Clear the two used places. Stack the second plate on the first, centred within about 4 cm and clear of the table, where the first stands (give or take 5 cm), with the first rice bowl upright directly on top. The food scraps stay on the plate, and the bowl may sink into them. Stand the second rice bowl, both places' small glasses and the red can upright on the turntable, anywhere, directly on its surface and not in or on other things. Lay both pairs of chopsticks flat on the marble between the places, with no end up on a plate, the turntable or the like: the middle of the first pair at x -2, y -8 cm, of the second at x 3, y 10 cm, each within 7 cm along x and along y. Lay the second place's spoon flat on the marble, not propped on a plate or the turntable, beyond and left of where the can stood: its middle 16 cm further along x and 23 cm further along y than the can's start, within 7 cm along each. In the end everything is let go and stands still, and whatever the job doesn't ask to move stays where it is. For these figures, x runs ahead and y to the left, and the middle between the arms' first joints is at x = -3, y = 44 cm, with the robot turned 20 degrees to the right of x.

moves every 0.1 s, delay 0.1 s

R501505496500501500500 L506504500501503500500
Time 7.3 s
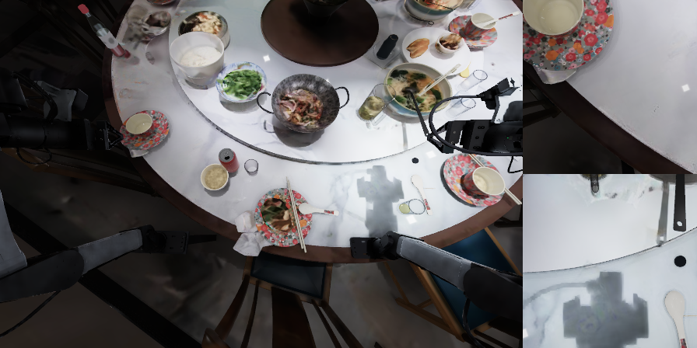C571 R615603308502587550600499497098 L389604318499588547600503496098

R502509491500502500500 L513508500501506499500
R505515483500504500500 L524514498503512498500
R507517477502506500500 L535516497505517497500
R510522473502507500500 L541517495505521496500
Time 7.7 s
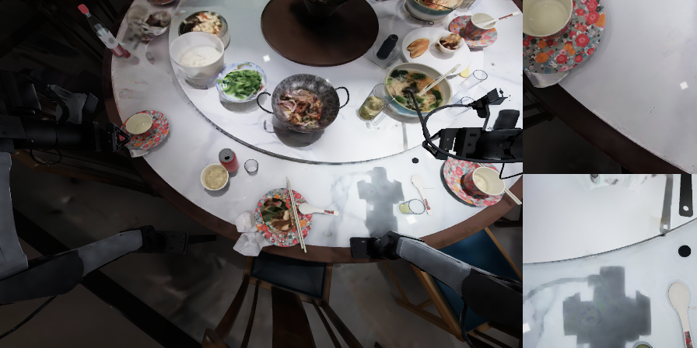C571 R615608305502588547600500496098 L393608319502588548600503491098

R510525471501507500500 L543518495505523496500
R507519478501505501500 L533514496504519497500
R506519479501505501500 L533514495504519497500
R506521479502505501500 L536514496505520497500
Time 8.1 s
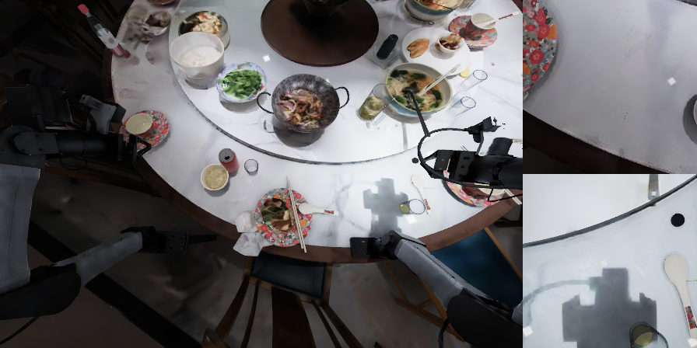C571 R618617295507588546599499487098 L404615318514586549596500472098

R504519481501504501500 L532512495504518497500
R504519480502503501500 L533514494504518497500
R506522479502504501500 L536515495505520497500
R504519481501503501500 L532513494504518497500
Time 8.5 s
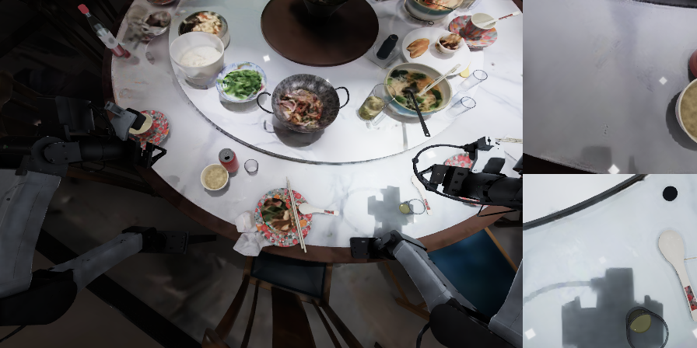C571 R621625287510589545598500479098 L414620319525583549590499456098

R503519482502502501500 L532514494504518497500
R504521480503503501500 L535515495505520496500
R503520483 L531513494504518497500
R503519483502501500500 L533514493503519497500
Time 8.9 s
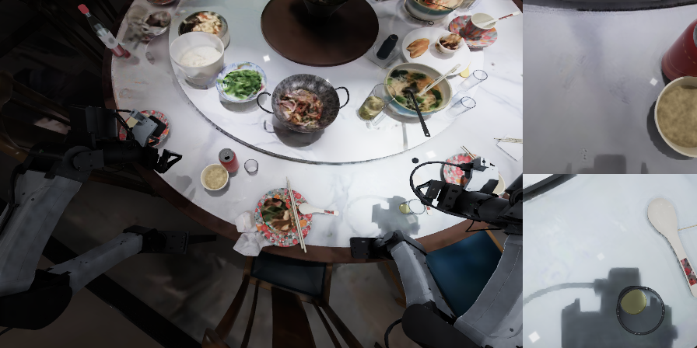C571 R623632279512589544596500472098 L424625319534581548582499443098

R504521481502502500500 L536516494504520497500
R504518483 L531516494503518497500
R504520484503500500500 L532519493502518497500
R504523484503500500500 L535520494503520497500
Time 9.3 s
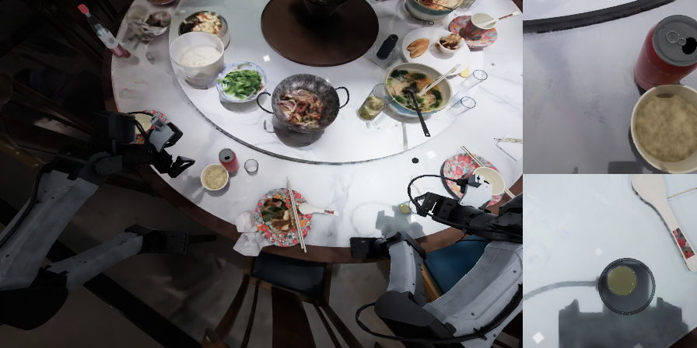C571 R625641271515590541593501464098 L435631318545578544570500429098

R502520488503499500500 L532518493502518497500
R502515497503496499500 L527519494501515498500
R503512504504496498500 L524517497501512498500
R502511504503497498500 L522517497501511499500
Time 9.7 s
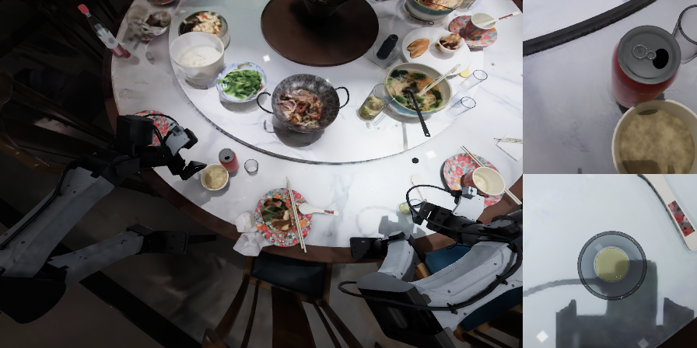C571 R626649266515590540592502461098 L444636318553575539559500419098

R501509504503499499500 L519515496500510499500
R502506503503499499500 L516512496500508499500
R501504503503500499500 L513509497500507499500
R501503504503499499500 L510509497500506499500
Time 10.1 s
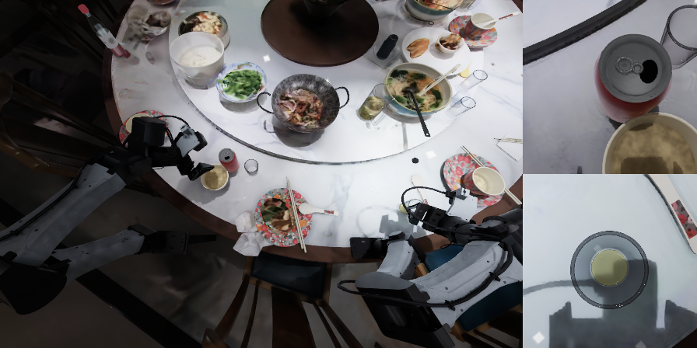C571 R627653266515590540593501462098 L449640319556575536553500415098

R501502505503499500500 L509508497500505499500
R501503505503499500500 L510509497500504499500
R501503506 L510509498500504499500
R500504506 L509510498500504500500
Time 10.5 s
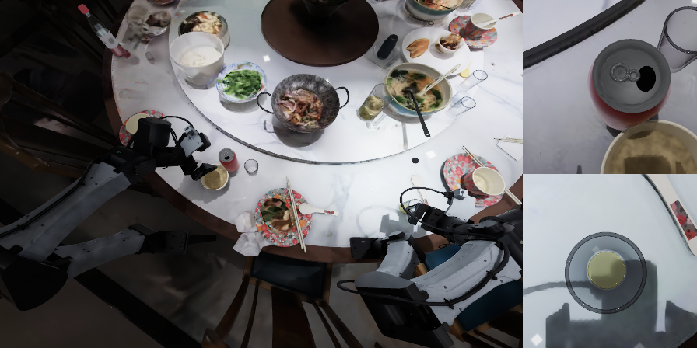C571 R628654266516590541593501462098 L451642319557574535551501414098

R500502505 L507508497499503500500
R499501505 L505505497
R499499505 L503503497
R499499504 L503503498
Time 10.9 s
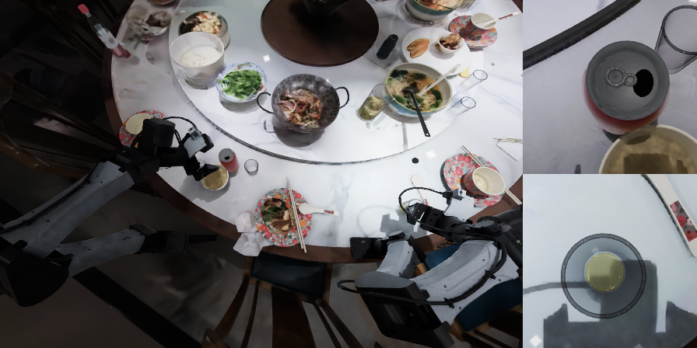C571 R628655266516590541593500462098 L453644319558574534550501414098

R499499504 L503503498
R499499504 L503503498
R499499504 L503503497
R499499504 L503502497
R499499504 L503502497
R499499504 L502502498
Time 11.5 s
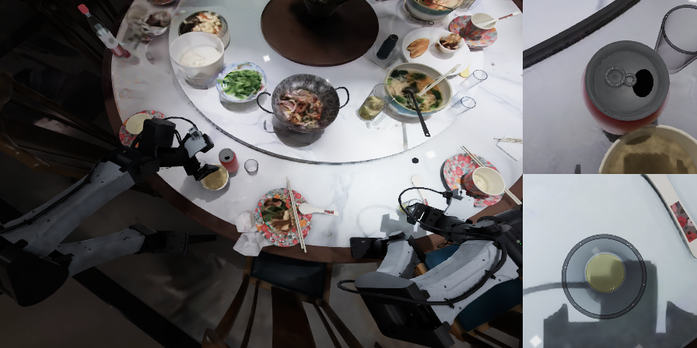C571 R628655267516590541593501462098 L453644319558574534550501413098

R499500503 L502502498
R499500502 L502502498
L502502498
L502502498
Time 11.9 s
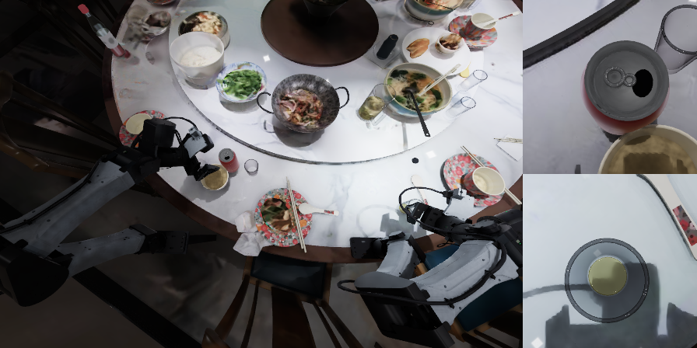C571 R628655267516589542593501463098 L453644319558574534550501413098

L502501498
L502501498
L502500498
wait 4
R501507502 L508506501
R502515504 L515511502
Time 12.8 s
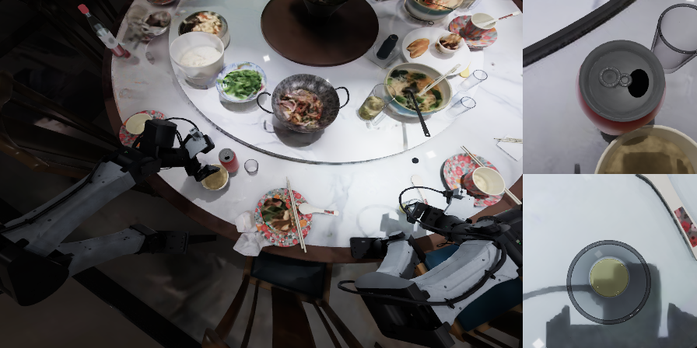C571 R628655268516589543593502463098 L454644319559574533549501413098

R502524508 L521522503
R503530509 L523528505498498501500
R504530508498503502500 L520531509498496502500
R504528505497504502500 L516530510498495502500
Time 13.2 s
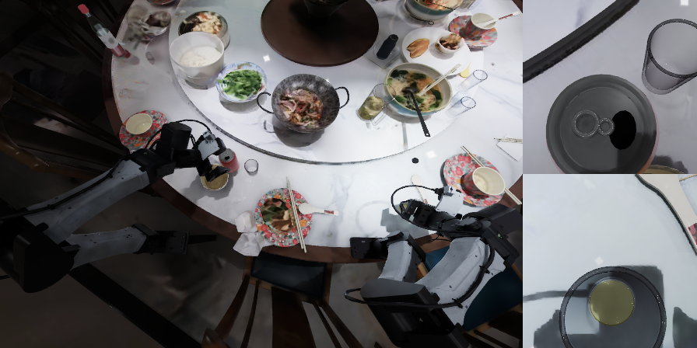C571 R629663272515587546594502466098 L463650320562572532545501411098

R504522503496504501500 L510524510498495502500
R504517501496504500500 L506519508498495502500
R504510498497504499495 L501511506499496502495
R504505495497504499495 L499505505499496502495
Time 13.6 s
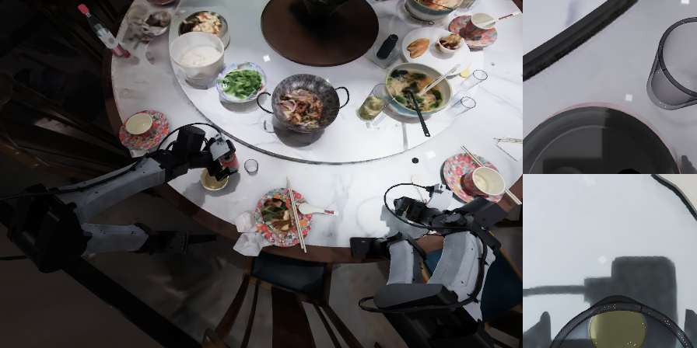C571 R630669275514588545594504465097 L468658322561573531546500411097

R504502495497503499490 L497501504500496502490
R504501496498502498490 L498501504500496501490
R504500496498502498490 L498500504500497501490
R504500496498502498490 L498500504500497501490
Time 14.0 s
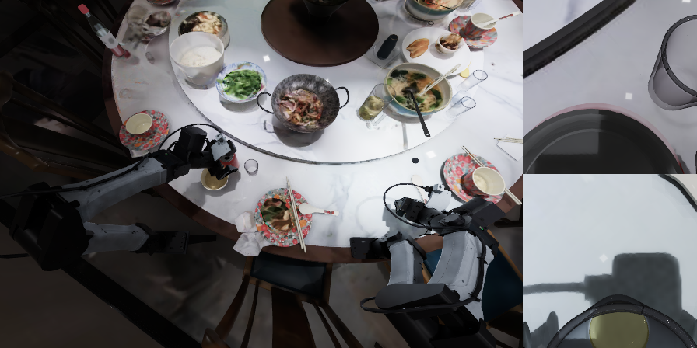C571 R629670275513588545593504464084 L468659322560573531546500411084

R505500496498502498490 L498500504500497501490
R505500496498501498490 L497500504500497501490
R504500496498501498490 L497500504500497501490
R504500496498501498490 L498500504500497501490
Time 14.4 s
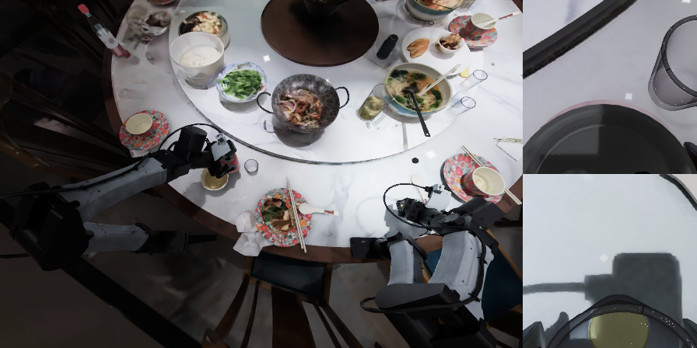C571 R629670275513588545593505464069 L468659322560573532546500411069

R504499497498501497490 L498500504500497501490
R504499496498501497490 L498500504500497501490
R505499496498501498490 L498500504500497501490
R505500496498501498490 L498500504500497501490
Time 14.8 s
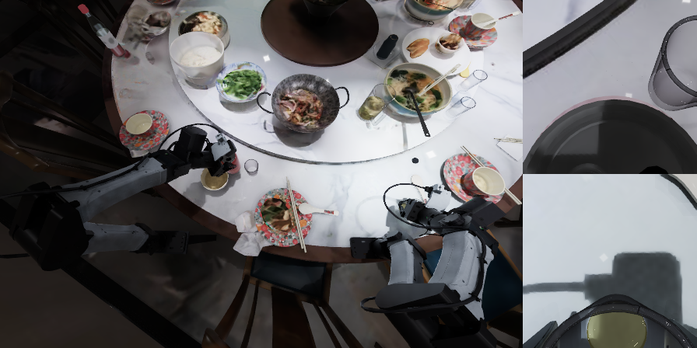C571 R629670275513589545593505463054 L468659322560573532547500412057

R504499497498501497490 L497500504500497501495
R504499497498501498495 L498500503500498501495
R505499496498501498495 L499500503500498501495
R505490496498501497495 L500491504500499501505
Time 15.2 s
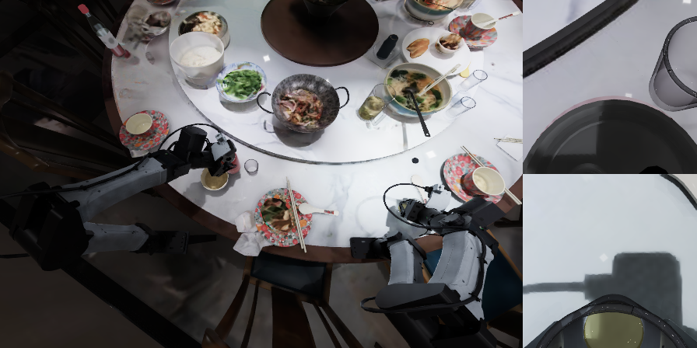C571 R629670275513589545593505464051 L468659322560573532547500412057

R504482497498501497505 L501481506
R506462498498501497500 L505462510
R510444501500501495500 L509443515503499498500
R508437519503501492500 L508433529506497496500
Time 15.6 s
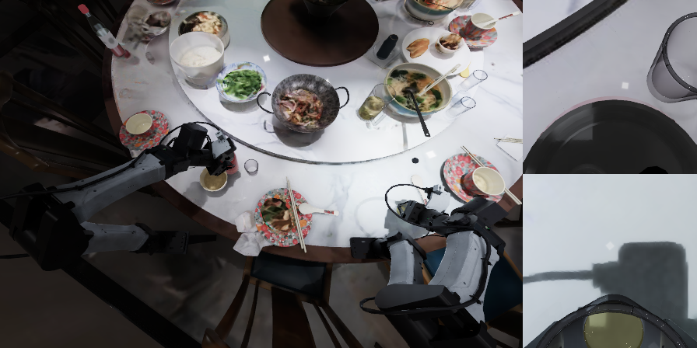C571 R627667273509591541593508463051 L467655323556578529548498413057

R500443532503501492500 L503433539506495496500
R491463536501504495500 L495452545506493497500
R493478534500509496505 L487475549504491498500
R495486533500511496500 L481493546501491499500
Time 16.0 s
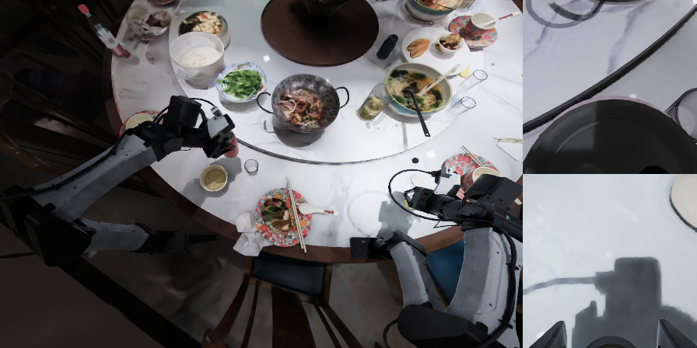C571 R622654283508590543596505472047 L468638333557575535552500415057

R497485534501512495500 L480496545501491499500
R497483537503511495505 L481492545502491499500
R497483539504511495500 L482490545503492499500
R497482540504510494500 L481490546503491499500
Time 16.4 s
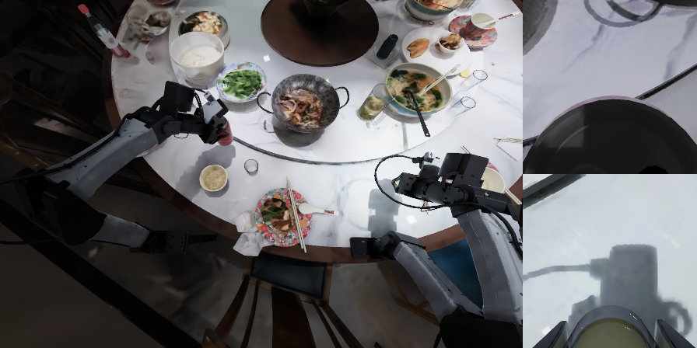C571 R615655294507591540595505470045 L462640347552576540561499421057

R496481541505509494500 L480492546503491499500
R495481542506508494500 L479492546502491499500
R494480544506508495500 L479492546502490499500
R494481544505507495500 L479492546502490499500
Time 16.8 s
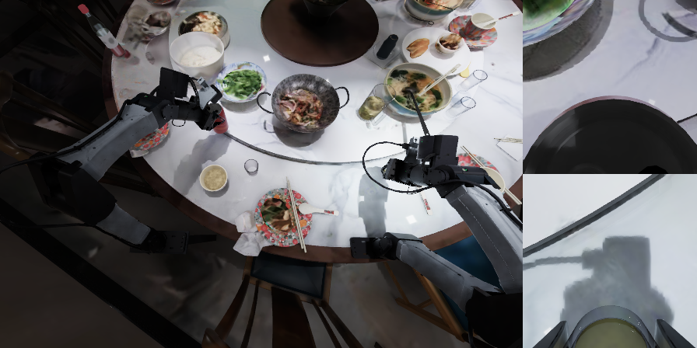C571 R609656305509592537595504468045 L456640361548575545568500427057

R493480545506507495500 L478492546502490499500
R493480546507506495500 L478493546502490499500
R492480547507506495500 L477493546502490499500
R492481547507505495500 L477493546502490500500
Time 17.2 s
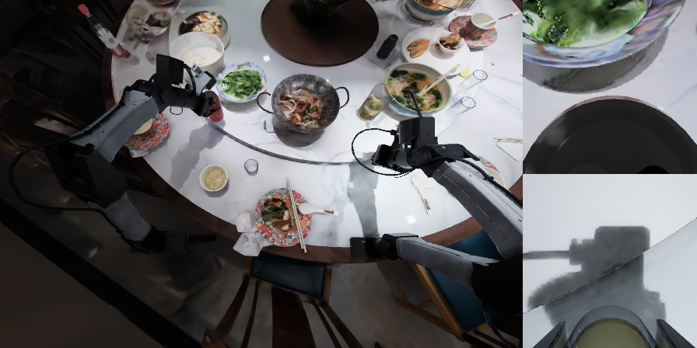C571 R603656317510593537594503466045 L450640374544575549575500434057

R491483547506505496500 L477494546502490500500
R491485546506505496500 L477496546503489499500
R493486543507504496500 L477497542502490499500
R498485532507504495500 L482497528501492500500
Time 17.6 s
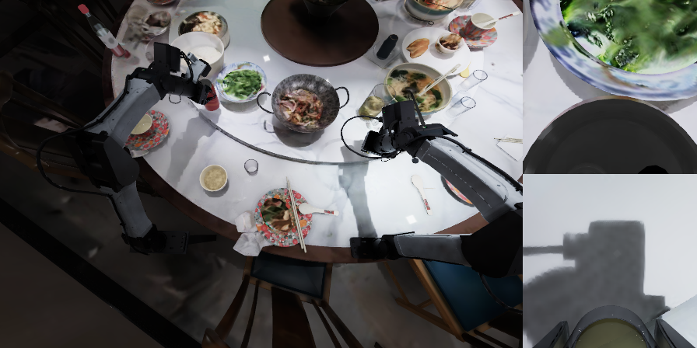C571 R597657330511593536594502466045 L445641388539575553581500442057

R502490524507504495500 L486502521502495500500
R504494521506504495500 L489505516503496500500
R505497520506503496500 L490508516503496499500
R505498517505503496500 L488509514502496499500
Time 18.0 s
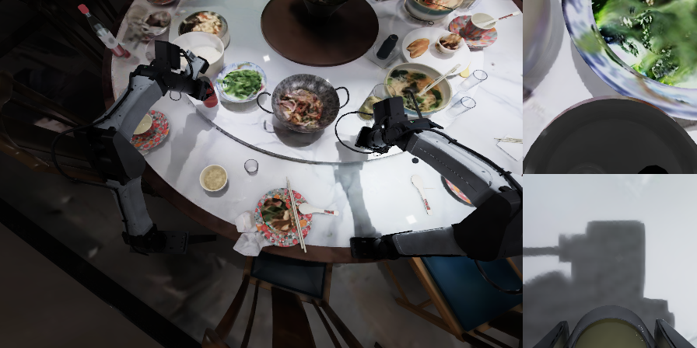C571 R595660335512592537593502465045 L443644394536575556584500445057

R505495515505502496500 L488511510500497500500
R506496511504502495500 L489512507
R507497509504502495500 L491512505
R508498507503502495500 L492510505
